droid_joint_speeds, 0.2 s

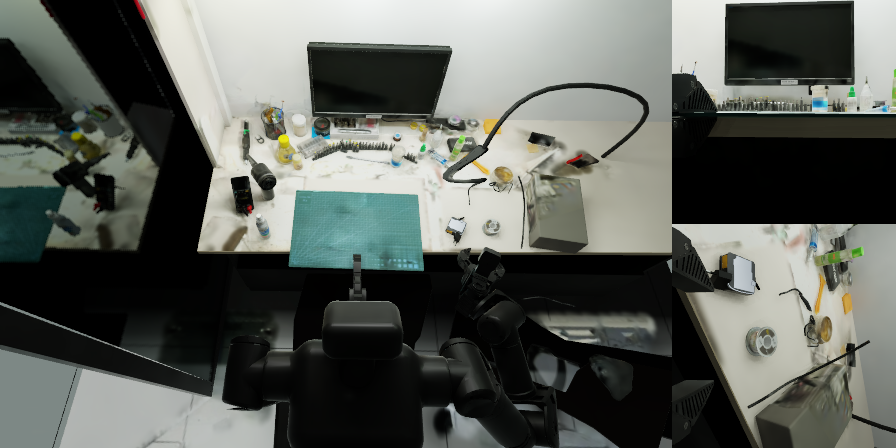R joints 28 -35 -26 -145 -81 45 -63, 403 -418 104, 74 -36 -57, -44 -90 0, 83. L joints -5 9 -69 -95 -80 69 6, 435 -22 0, 100 0 -1, -1 0 -100, 3. Camera -98 38 1277, 46 1 -89, 2 -100 0

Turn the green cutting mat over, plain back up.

[0.00, 0.00, 0.00, 0.00, 0.00, 0.00, 0.00, 0.23, -0.14, 0.07, -0.11, -0.21, -0.32, 0.12, -0.50, 1.00]
